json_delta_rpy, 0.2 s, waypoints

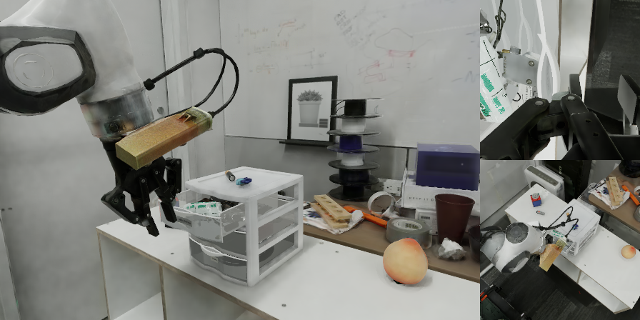R 498 -4 148, 29 2 -96, -96 -4 -29, 36. Camera 230 -414 339, 74 64 -19, 65 -76 -4

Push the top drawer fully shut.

{"arm": {"position": {"x": 46.9, "y": -1.5, "z": -1.8}, "rotation": {"roll": -0.6, "pitch": 1.6, "yaw": -0.8}}}
